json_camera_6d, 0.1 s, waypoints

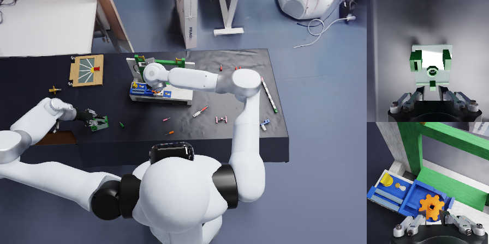R -145 -186 1161, -10 0 100, 94 -33 9, 25. L -448 -6 1217, 48 17 86, -27 -91 33, 27. Camera 1167, -1 -34 -94
{"right": {"position": [-0.145, -0.186, 1.161], "rotation": [-0.325, -0.945, -0.032, 0.940, -0.327, 0.094], "gripper": 0.025}, "left": {"position": [-0.448, -0.006, 1.217], "rotation": [-0.834, 0.391, 0.390, -0.272, -0.906, 0.325], "gripper": 0.027}}

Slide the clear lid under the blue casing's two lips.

{"right": {"position": [-0.145, -0.186, 1.161], "rotation": [-0.326, -0.945, -0.031, 0.940, -0.327, 0.092], "gripper": 0.025}, "left": {"position": [-0.445, -0.007, 1.221], "rotation": [-0.831, 0.398, 0.389, -0.280, -0.903, 0.324], "gripper": 0.028}}
